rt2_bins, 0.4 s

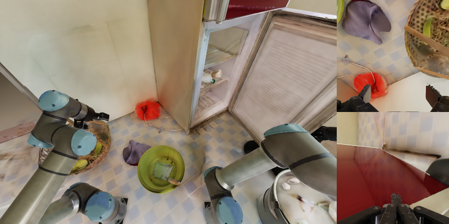R 399 -808 313, 58 50 -64, -49 -41 -77, 0. L 375 380 421, 48 3 -88, -4 100 1, 88. Camera -86 -47 967, 69 5 -72, 4 -100 -2

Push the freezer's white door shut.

0 106 199 128 128 128 113 254 128 128 128 128 128 128 0
